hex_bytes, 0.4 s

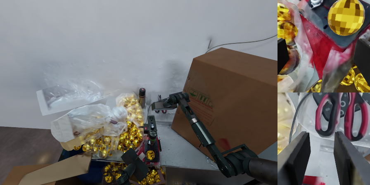R 156 680 624, -10 83 55, 99 4 11, 24. L 13 795 324, 28 74 61, 68 30 -67, 67. Base. Camera 891, 0 64 77, 100 0 0

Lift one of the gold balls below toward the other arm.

35E8DE62FAD689E4A3B8B74257B76C86B4ED2D62C8802800803
